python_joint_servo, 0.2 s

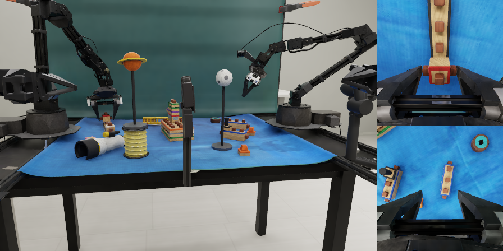R joints -24 -51 62 -2 49 2, 87 -290 162, 22 45 -86, 91 -42 1, 56. L joints 55 3 43 0 44 132, 232 308 42, 0 0 -100, -23 97 0, 52. Camera -979 107 274, 96 -14 -22, -15 -99 0
right.servo_j([-0.411, -0.890, 1.075, -0.038, 0.863, 0.038])
right.gripper.move(0.056)
left.servo_j([0.957, 0.046, 0.749, -0.008, 0.777, 2.305])
left.gripper.move(0.052)

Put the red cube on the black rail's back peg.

left.servo_j([0.953, 0.060, 0.751, -0.009, 0.764, 2.305])
left.gripper.move(0.041)
